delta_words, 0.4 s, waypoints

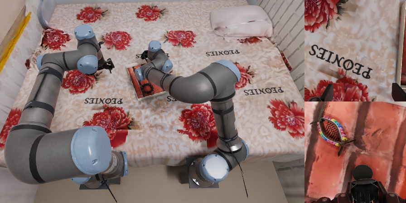R -13 959 769, -7 99 11, 83 0 55, 41. L -291 731 586, -3 100 9, 92 0 38, 87. Camera 999, -1 87 49, 100 1 0

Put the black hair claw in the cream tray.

R down 6 tipaway 0 close 40 L right 0 open 1
